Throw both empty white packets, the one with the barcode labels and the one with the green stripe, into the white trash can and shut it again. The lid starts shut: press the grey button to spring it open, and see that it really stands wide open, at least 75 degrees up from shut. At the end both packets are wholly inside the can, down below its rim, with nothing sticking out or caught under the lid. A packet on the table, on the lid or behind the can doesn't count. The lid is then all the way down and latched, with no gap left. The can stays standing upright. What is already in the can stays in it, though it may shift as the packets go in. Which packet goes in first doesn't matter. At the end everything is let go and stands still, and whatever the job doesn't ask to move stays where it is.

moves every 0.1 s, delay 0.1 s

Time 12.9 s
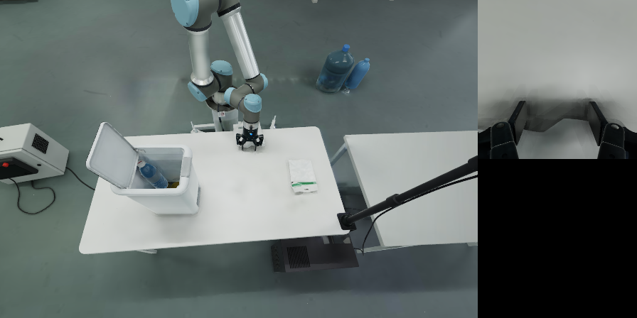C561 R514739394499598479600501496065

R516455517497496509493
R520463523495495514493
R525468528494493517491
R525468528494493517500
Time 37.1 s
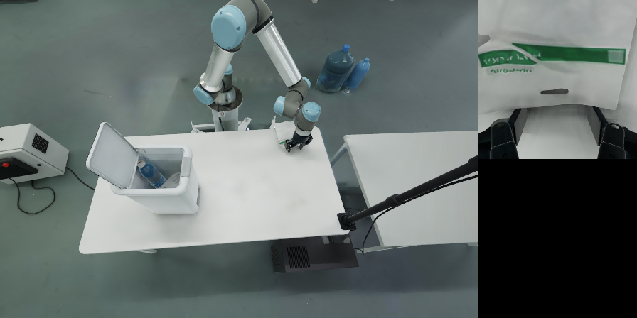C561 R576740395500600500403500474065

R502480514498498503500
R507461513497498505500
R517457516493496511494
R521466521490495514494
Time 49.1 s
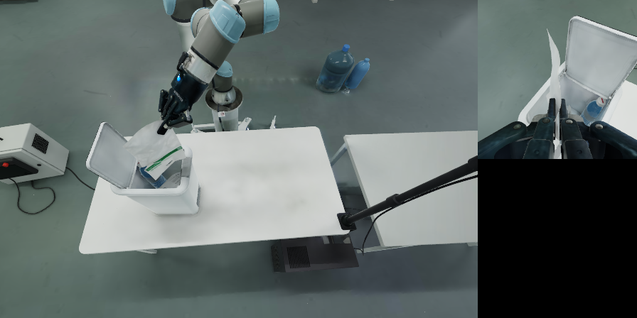C561 R447611330440565454559497419006

R489503494
R489503494501500500494
R491503495
R493505496
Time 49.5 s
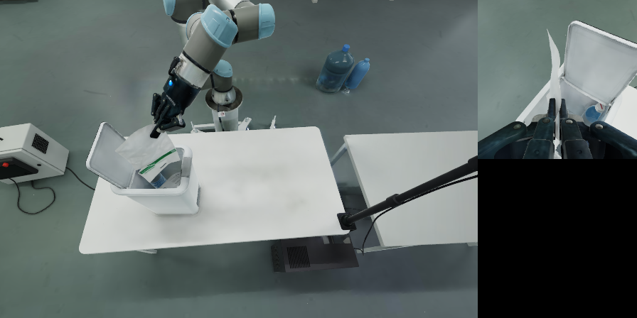C561 R442612327439565455559499419006

R493507496501499501494
R492511496
R494513497
R496515498
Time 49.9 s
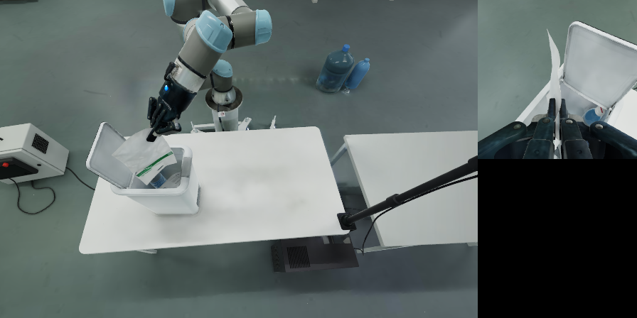C561 R440614326439565454560500420006

R498516499
R499517500
R500514500
R500514500
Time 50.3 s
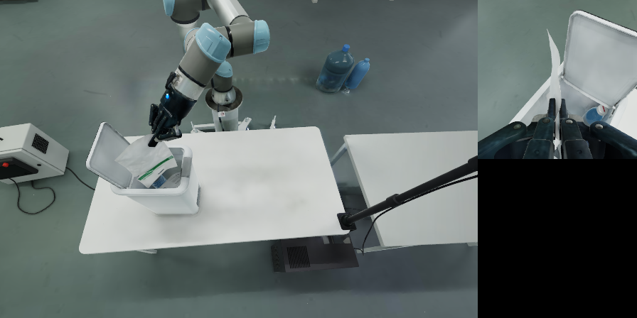C561 R439620326439565455560500420006

R500514500
R499517501
R499516501
R500517501
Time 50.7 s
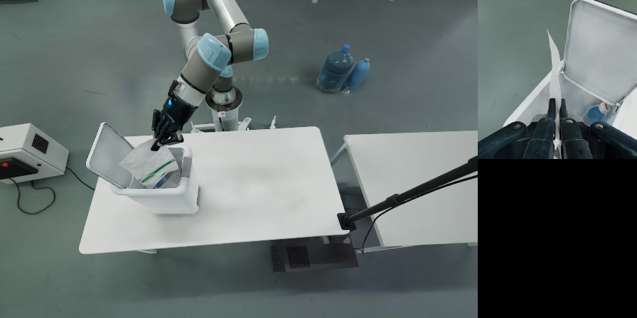C561 R439626325439565455560500420006

R500517501
R500517501
R500513500
R500513500
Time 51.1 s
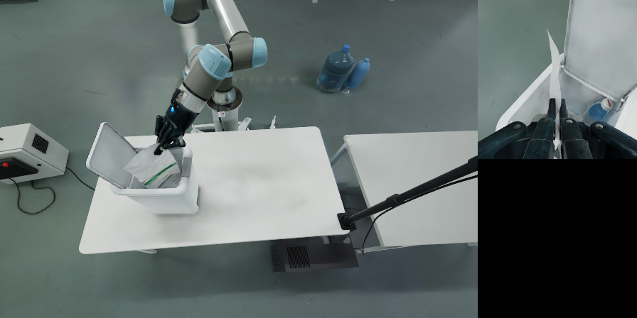C561 R439631326439565455560500420006

R500514500
R500518501
R500518501
R500518500
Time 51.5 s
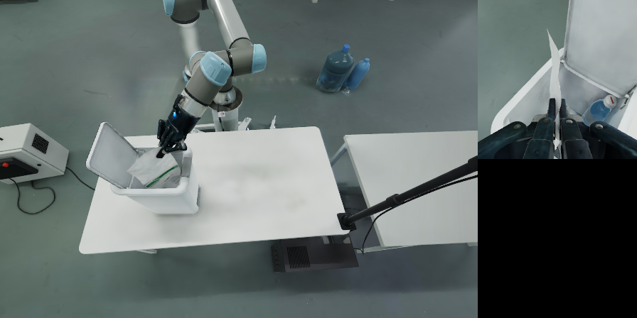C561 R439636326439565454560500420006

R500517500
R500517500
R500514501
R500515500
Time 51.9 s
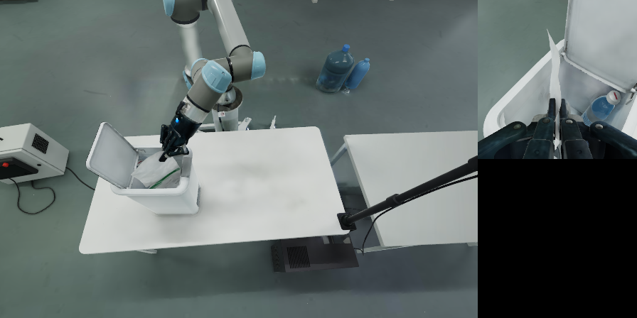C561 R439642326439565454560500420006

R500516500
R500518500
R500517501
R500518501
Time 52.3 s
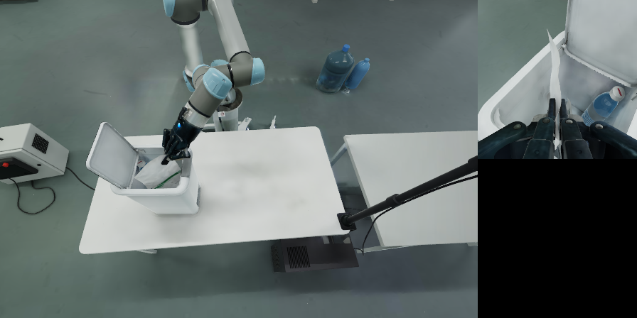C561 R439647326439565454560500420006

R500518500
R500518500
R500515500
R500509501500500500524
